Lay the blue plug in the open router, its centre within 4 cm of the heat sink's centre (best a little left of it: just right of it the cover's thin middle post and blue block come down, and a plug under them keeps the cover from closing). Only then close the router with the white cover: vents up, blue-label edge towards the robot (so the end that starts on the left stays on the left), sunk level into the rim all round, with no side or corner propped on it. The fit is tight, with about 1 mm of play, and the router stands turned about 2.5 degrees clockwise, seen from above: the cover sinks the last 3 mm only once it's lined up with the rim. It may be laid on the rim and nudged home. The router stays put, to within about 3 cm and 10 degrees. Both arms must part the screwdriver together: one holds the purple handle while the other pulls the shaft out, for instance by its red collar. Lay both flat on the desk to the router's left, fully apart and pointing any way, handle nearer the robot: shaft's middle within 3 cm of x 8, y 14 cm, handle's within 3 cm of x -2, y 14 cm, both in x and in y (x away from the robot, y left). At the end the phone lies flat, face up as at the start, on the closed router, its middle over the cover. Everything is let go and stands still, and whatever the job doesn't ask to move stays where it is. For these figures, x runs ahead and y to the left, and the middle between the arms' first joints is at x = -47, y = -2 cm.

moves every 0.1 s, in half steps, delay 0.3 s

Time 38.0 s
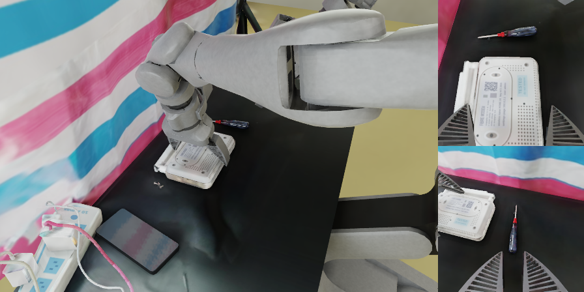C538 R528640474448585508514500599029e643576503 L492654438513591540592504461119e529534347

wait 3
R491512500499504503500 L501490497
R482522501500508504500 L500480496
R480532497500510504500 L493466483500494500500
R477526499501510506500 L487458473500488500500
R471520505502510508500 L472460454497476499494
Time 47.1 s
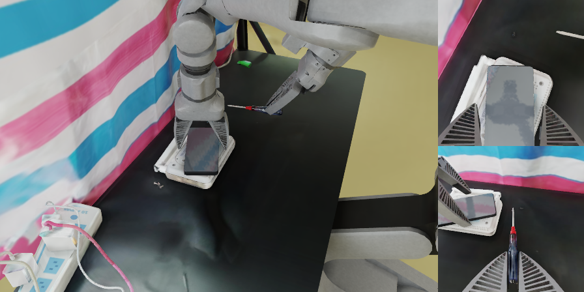C538 R533640464444582514523500597015e639549511 L492652443500598521600501496098e538526370

hold
R500500500500500500490 L502494499
L502488499
L500480496
L500476491502500499500
R496500493500494500490e492480502 L500470484502502499500
R492500486500488500490e490474503 L501466481504502500500
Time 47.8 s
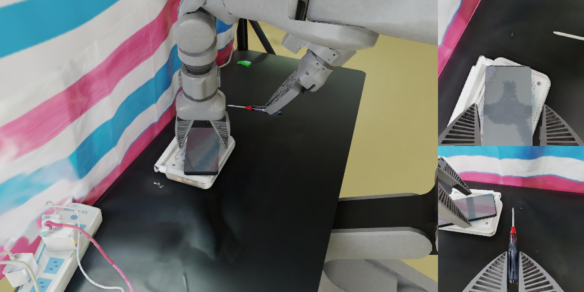C538 R533640464444582514524500597015e639548511 L493651443500598521600501496098e537525368

R472486479502476504490 L504464470509504500492
R474492469504464503490 L507466458511508499492
R475498459504454500490 L505464451512510498484
R473500451504446500490 L505466447515510499484
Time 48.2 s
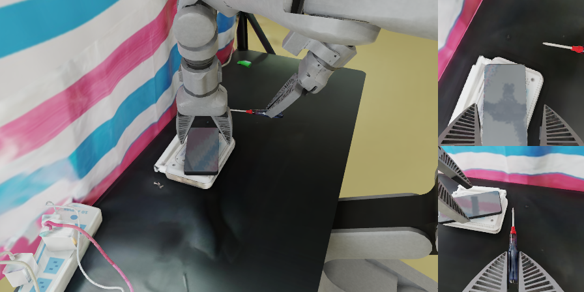C538 R532640461444582509518501598015e638546511 L494646440502597523600500494096e535521361

R470498448503444501490 L507472437517512498484
R470498448503444501490 L510474431519514497484
R469498451504442500490 L512476430520514496484
R471500450504442500490 L512476430520514496484e514514379
